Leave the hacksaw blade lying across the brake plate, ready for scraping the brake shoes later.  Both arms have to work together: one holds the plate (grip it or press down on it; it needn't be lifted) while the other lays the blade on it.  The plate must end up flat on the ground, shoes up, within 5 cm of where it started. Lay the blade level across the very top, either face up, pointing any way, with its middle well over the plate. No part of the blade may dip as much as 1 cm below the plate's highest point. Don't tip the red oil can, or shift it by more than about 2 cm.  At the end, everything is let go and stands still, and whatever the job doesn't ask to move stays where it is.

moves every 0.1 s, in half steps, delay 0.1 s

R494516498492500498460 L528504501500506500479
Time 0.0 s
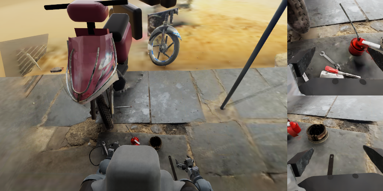C549 R573810345477555580596499528102e601721209 L441814377513558580599500483102e408758230

R488532494484502495460 L554510502498514502479
R480536495480502495460 L572514505496518500485
R478536495480500497475 L574512507498518500500
R480536497480500497486 L576514505498520502500e482510541
R488522500488502498495 L546510502498512502500e479504529
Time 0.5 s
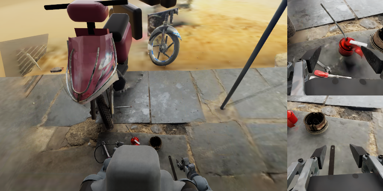C549 R570821343481570569597500526048e603725213 L458817378524560576595500469081e407760236

R484520499490500498500 L544508504498512502500
R482534493482502495500 L562514502498516502500
R480538495480502495500 L574514505498520500500
R484520501490500498500 L546510502498512500500
R486522499488500498500e517512531 L542510504498510502500
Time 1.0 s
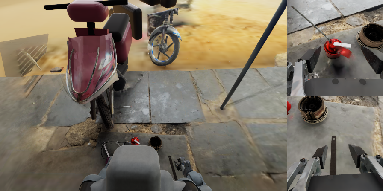C549 R567827342485578560597500525047e603731218 L471819379533561572591500458081e405763244

R486538491480502497500e520518543 L560514502496516502500
R484540495480500495500 L576514505498520500500e494512556
R490524500488500498500 L546508506500512502500e490506540
R490524502488502498500e517512539 L542514504498512502500
R490540494482502495500e518518553 L558520506498516502500
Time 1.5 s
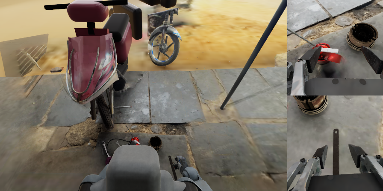C549 R565835340488587548597501522047e606735228 L485822380541563566585500447081e405765254

R488544496480500493500 L570524507498518502500
R492526498486500497500 L544516504498510502500
R494526502488500496500e537492569 L540522506498510502500
R498540496482502493500e544490594 L552534510498516502500e502506556
R494546498478498493500 L564538510496520502500e507506568
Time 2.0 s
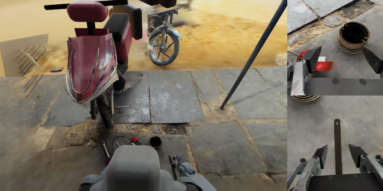C549 R562845339492594533598501520047e612737243 L499828382548564559577500437081e408767263

R500526502488498496500 L536524507498512502500
R502524504490500496500 L528528511498510502500
R502534496484502495500e513496573 L534540509498514502500
R504532502486500495500e513494577 L534540513500512500500
R510524506490498494500 L526534509498510502500
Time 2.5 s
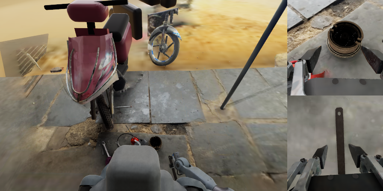C549 R561852339495598521598501519047e616737260 L508835384555565553569500428081e410768275

R506520502490500496500 L520528505498508502500e503498536
R500518500492500498500e502498540 L516520507500506500500e501496532
R500514500494500498500 L510520504500506502500
R504512500 L508518502
R502510500496500498500 L510512504498504500500
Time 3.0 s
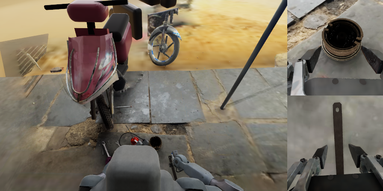C549 R562856339498599515598500519047e617736270 L512841385556566549566500425081e412768281

R500510498494500498500e505490536 L512512502
R500510500e504488540 L508510506500504500500
R506508502496498498500 L512510502
R504506498 L506508502
L504504500e494496512
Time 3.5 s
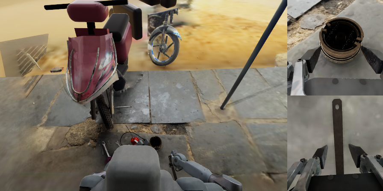C549 R562858339498599511598499519047e617735275 L514843386558567547564499423081e413768284

L500502500e492496510
hold
hold
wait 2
R500506500 L502502502
R500512498 L504506502500502502500
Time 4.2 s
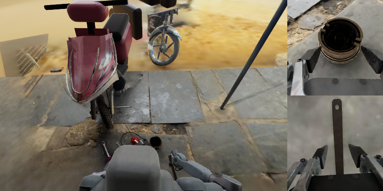C549 R562859339498599511598500519047e617735276 L515843386558567547563499423081e413768285

R502516498 L506508504
R502512500e505486528 L508504502
R502512500e507482536 L508504502
R510512502 L510506502
R508514500 L510506502
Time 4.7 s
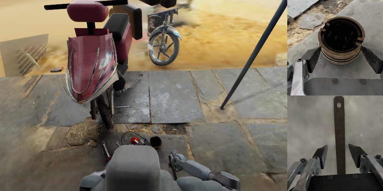C549 R562862338498599511598500519047e617734280 L516845387558567546563500422081e414768287

R504510500 L508504502e497496516
R500510502e501490526 L506504504e495494518
R502512502e501488532 L506506504
R508514502 L506508504
R508512500 L506506502
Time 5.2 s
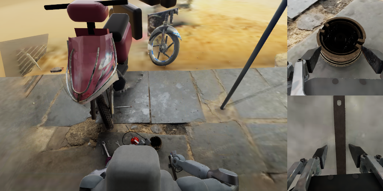C549 R562865338498599510598500519047e617733284 L517847388558567546563500422081e414767289

R502508500 L506504500
R500506502e499492522 L504506500
R500506500e501488526 L502506500
R504504502 L502506500e496496512
R504506500 L502506500e494494512
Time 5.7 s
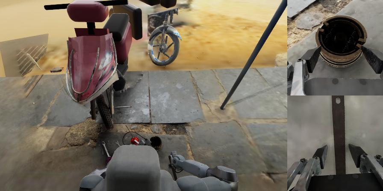C549 R562867338498599510598500519047e616733287 L518848388558567546563499422081e415767290

R502506502 L500506500
R500506502 L498506500
R500500500 L500500500
L500500500
hold
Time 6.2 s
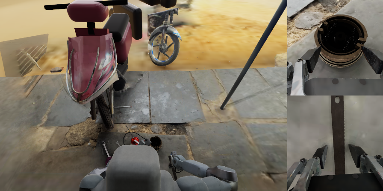C549 R562867338498599510598500519047e616733287 L518849388558567546563500422081e415767291

hold
R500502500500500500460 L500504500
R500504500500500500460 L500510500
R502506498500500500465 L500514500
R506504498500500498477e501492516 L502512498
R506504498500500498477e501488520 L502510498
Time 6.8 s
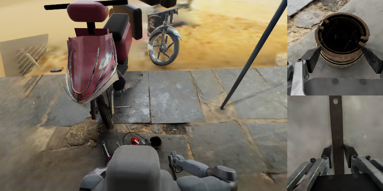C549 R561867339498599511598500519024e616732288 L518850389558567547563500422081e415767292

R506504498500500498477 L500512496
R506504498 L500512494
R506504498 L498512494
R506504498 L498512492
R506504498 L498512492
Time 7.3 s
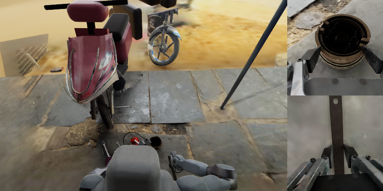C549 R561867339498599511598500519024e617730290 L518850390558566547563500422081e416767292

R506504498 L498512492
R506504498 L498512492
R506504498 L498512492
R506504498 L498512492
R500478508500498500490 L498512490
R493452520 L496512490
R480418539500492500490 L496510490
R470398551502486500490 L498510490
R459402571504484502490 L498510490
R453416580502484502490e494468558 L498510490
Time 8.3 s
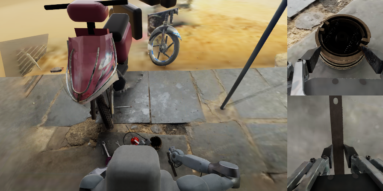C549 R557850346498600509596500528024e618725295 L518850390558566547563500422081e416767292

R453446582504486502490e481474575 L498510490
R459472576504486500490 L498510490
R468490561500488498490 L498510490
R480492545500494498490 L498510490
R480496547502494498490 L498510490
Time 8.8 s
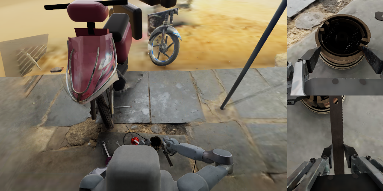C549 R546842363496599510593500538024e612720311 L518850390558566547563500422081e416767292

R474500555500490498490e463474569 L498510490
R463498567500490500490e453468580 L498510490
R484496553502494498490 L498510490
R486498550502494498490 L498510490
R474502553500492500490 L498510490
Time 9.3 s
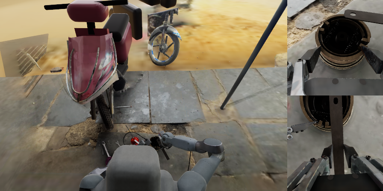C549 R539842374495600509590500544024e603715325 L518850390558566547563500422081e416767292

R465496569502490500490e439468566 L498510490
R484496549502494498490e454466552 L498510490
R486502552502494496490 L498510490
R480508551500492498490 L498510490
R474504553502492500490 L498510490
